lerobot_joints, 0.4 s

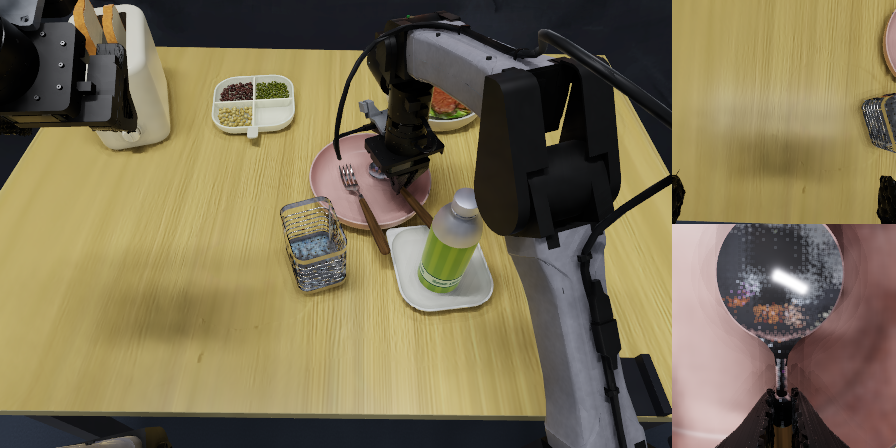R joints 18 142 123 -74 0 -7, 443 -69 31, -5 -2 -100, 40 -92 0, 10. L joints 13 77 98 -85 6 10, 272 261 311, 44 0 -90, 4 -100 1, 94. Camera -23 28 572, 58 1 -81, 1 -100 0
{"right_j1.pos": 17.6, "right_j2.pos": 141.9, "right_j3.pos": 123.3, "right_j4.pos": -74.3, "right_j5.pos": 0.3, "right_j6.pos": -6.5, "right_grip.pos": 11, "left_j1.pos": 13.4, "left_j2.pos": 77.2, "left_j3.pos": 97.8, "left_j4.pos": -84.6, "left_j5.pos": 5.9, "left_j6.pos": 9.6, "left_grip.pos": 100}

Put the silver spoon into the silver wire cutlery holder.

{"right_j1.pos": 18.3, "right_j2.pos": 122.0, "right_j3.pos": 106.5, "right_j4.pos": -59.2, "right_j5.pos": -3.7, "right_j6.pos": -9.9, "right_grip.pos": 0, "left_j1.pos": 13.4, "left_j2.pos": 77.2, "left_j3.pos": 97.8, "left_j4.pos": -84.6, "left_j5.pos": 5.9, "left_j6.pos": 9.6, "left_grip.pos": 100}
